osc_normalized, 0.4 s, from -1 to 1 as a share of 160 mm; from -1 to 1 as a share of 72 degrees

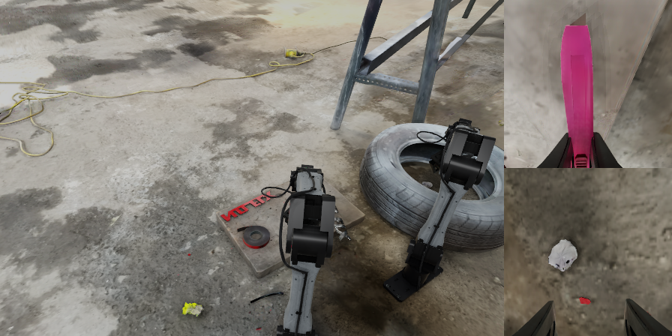R 204 -605 98, 16 -29 -94, -98 9 -19, 46. L 272 3 74, 3 -2 -100, -95 -31 -3, 14. Camera -250 505 916, 66 -41 -63, -53 -85 0

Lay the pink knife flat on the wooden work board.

[0.000, 0.000, 0.000, 0.000, 0.000, 0.000, 0.06, 0.060, -0.010, -0.092, 0.003, 0.005, -0.036, 0.84]
